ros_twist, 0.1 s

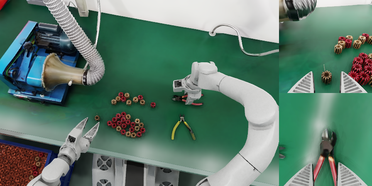R 503 -254 24, 0 0 -100, 100 6 0, 43. L 344 210 76, 77 -28 -57, -34 -94 0, 49. Camera 58 -17 1287, 34 1 -94, 3 -100 1

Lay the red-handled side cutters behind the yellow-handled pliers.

right_twist: {linear: {x: 0.003, y: -0.001, z: 0.005}, angular: {x: 0.00, y: 0.00, z: 0.00}}
right_gripper: {position: 0.037}
left_twist: {linear: {x: 0.000, y: 0.000, z: 0.000}, angular: {x: 0.00, y: 0.00, z: 0.00}}
left_gripper: {position: 0.050}
